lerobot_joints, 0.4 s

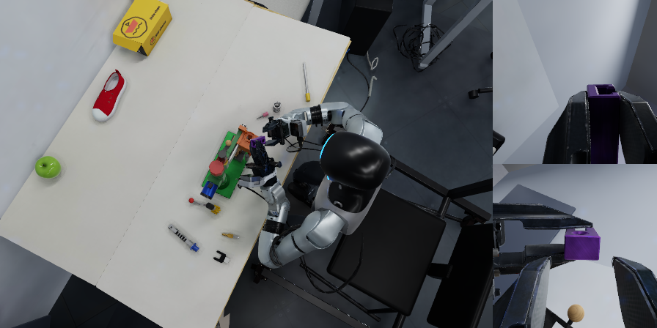R joints -35 -36 38 5 7 -62 -5, 247 -17 257, 19 71 68, 53 -65 54, 36. L joints -34 45 -58 -38 -85 -47 -1, 262 23 290, 62 -46 64, -74 -7 67, 15. Camera 156 274 1159, 11 -21 -97, -88 -47 0
{"right_j1.pos": -35.0, "right_j2.pos": -36.2, "right_j3.pos": 38.2, "right_j4.pos": 5.3, "right_j5.pos": 6.8, "right_j6.pos": -62.3, "right_j7.pos": -4.5, "right_grip.pos": 45, "left_j1.pos": -33.9, "left_j2.pos": 44.7, "left_j3.pos": -58.4, "left_j4.pos": -37.9, "left_j5.pos": -84.6, "left_j6.pos": -47.3, "left_j7.pos": -0.9, "left_grip.pos": 19}

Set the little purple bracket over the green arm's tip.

{"right_j1.pos": -36.6, "right_j2.pos": -35.4, "right_j3.pos": 38.4, "right_j4.pos": 2.5, "right_j5.pos": 7.0, "right_j6.pos": -57.8, "right_j7.pos": -4.8, "right_grip.pos": 44, "left_j1.pos": -33.9, "left_j2.pos": 44.7, "left_j3.pos": -58.4, "left_j4.pos": -37.9, "left_j5.pos": -84.6, "left_j6.pos": -47.3, "left_j7.pos": -0.9, "left_grip.pos": 0}
